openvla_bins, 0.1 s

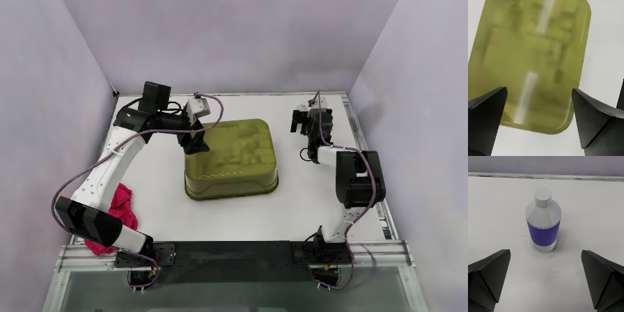R 297 -149 1053, -1 -69 73, 100 -3 -2, 85. L -96 -61 804, 80 7 60, 30 81 -50, 79. Camera 949, -1 -51 -86

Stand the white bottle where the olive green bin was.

128 128 129 128 128 128 230 128 128 128 128 128 128 211
